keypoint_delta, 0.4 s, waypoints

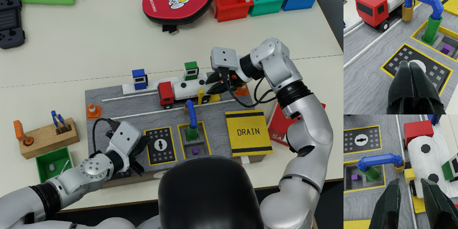R 93 670 433, -71 70 -3, -3 0 100, 24. L -60 714 312, 59 46 66, 75 0 -66, 0. Camera 849, 0 88 47, 100 0 0

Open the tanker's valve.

R486515498500500495500500504 L501500500499500501499500501
